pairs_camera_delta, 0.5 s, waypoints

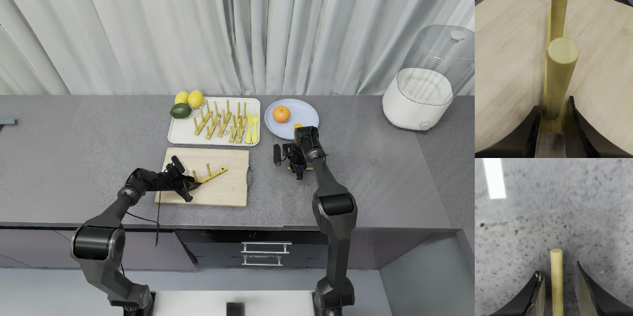R 215 33 1089, 2 47 88, 4 -88 47, 24. L -150 89 1038, 61 8 79, 53 70 -48, 18. Camera 942, -3 -56 -83

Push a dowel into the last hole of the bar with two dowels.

R: position x=+1 y=+3 z=+3 rotation rx=-0.7 ry=+0.3 rz=-0.2 grip=-24 | L: position x=+4 y=+4 z=-1 rotation rx=-0.6 ry=+1.1 rz=+1.2 grip=-18
